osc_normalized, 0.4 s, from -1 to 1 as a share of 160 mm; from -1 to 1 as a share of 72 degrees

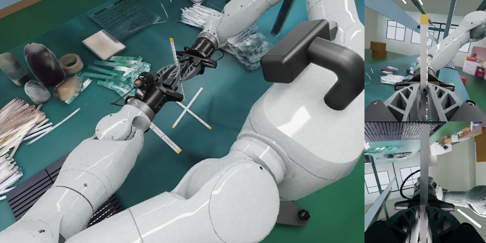R 328 -22 277, -26 97 0, -95 -26 17, 8. L 330 -3 321, 26 -97 0, -95 -25 17, 8. Camera -9 310 798, 36 -36 -86, -71 -71 0

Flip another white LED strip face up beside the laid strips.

[0.000, -0.002, -0.002, 0.000, 0.000, 0.000, 0.47, 0.003, 0.001, 0.001, -0.003, 0.001, 0.002, 1.00]
